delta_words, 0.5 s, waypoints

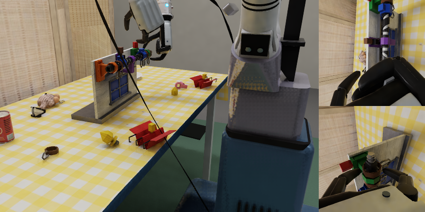R -45 196 1116, -83 56 5, 54 82 -22, 42, tips -7 68 134, -6 131 141, -14 89 85, -32 88 81, -51 93 79. L -83 99 901, -55 67 50, 66 72 -23, 39, tips 13 65 135, 15 126 141, 20 86 84, 37 87 77, 55 94 72. Camera 391, 0 35 93, 100 0 0

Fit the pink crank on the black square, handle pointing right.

R right 33 up 24 near 1 tipaway 0 open 8t500500500i500500500m500500500l500500500 L right 0 open 5t500500500i500500500l500500500
